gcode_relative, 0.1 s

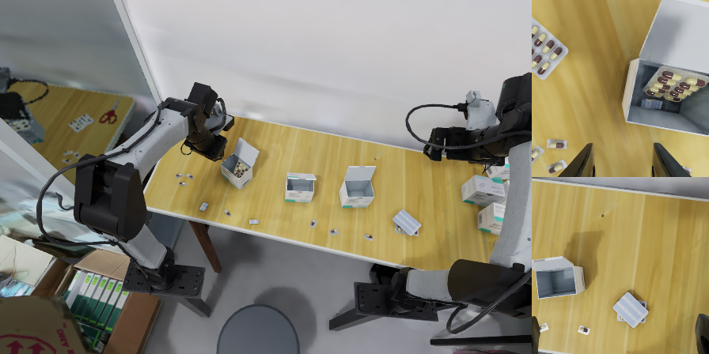R 276 -349 310, 46 2 -89, 1 -100 -2, 98. L 336 213 135, 26 -16 -95, -42 -91 4, 35. Camera -156 41 862, 51 2 -86, 9 -100 2

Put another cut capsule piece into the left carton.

T2 G91 G1 X-5.9 Y20.8 Z-18.5 A1.0 B2.2 C3.4 S35.3
